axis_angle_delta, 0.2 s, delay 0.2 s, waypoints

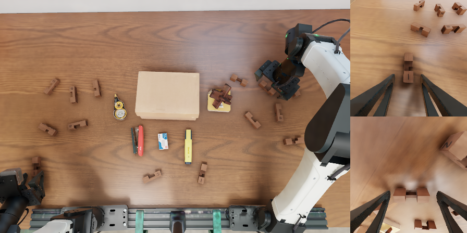R 425 -327 18, -2 1 -100, -72 -69 1, 91. L 123 468 21, 74 9 -66, 11 -99 0, 51. Camera 145 4 705, 25 1 -97, 0 -100 -1

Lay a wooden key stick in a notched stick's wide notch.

right position: 0.0 0.0 -0.1; rotation: 0.09 0.85 0.51 0.7
left position: 0.2 -0.1 -0.3; rotation: -0.95 0.27 -0.19 1.7; gripper: 5.2
